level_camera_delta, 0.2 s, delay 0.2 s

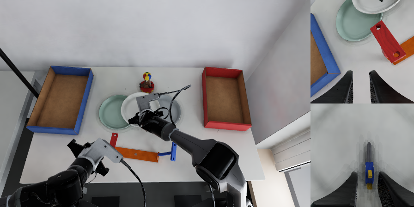R -23 797 370, -14 88 45, 96 1 29, 27. L -180 660 188, 1 76 65, 72 44 -53, 22. Camera 850, 3 87 48, 100 -3 0

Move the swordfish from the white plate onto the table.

R499496509504500501501 L507492504502501496499
